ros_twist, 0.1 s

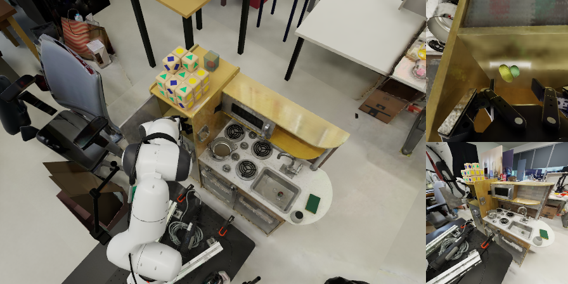R 606 377 229, 77 -10 -63, 4 99 -10, 65. Camera 90 -229 1515, 35 30 -89, 65 -76 0

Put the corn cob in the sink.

twist: {linear: {x: 0.037, y: -0.002, z: -0.037}, angular: {x: 0.00, y: 0.05, z: 0.00}}
gripper: {position: 0.065}
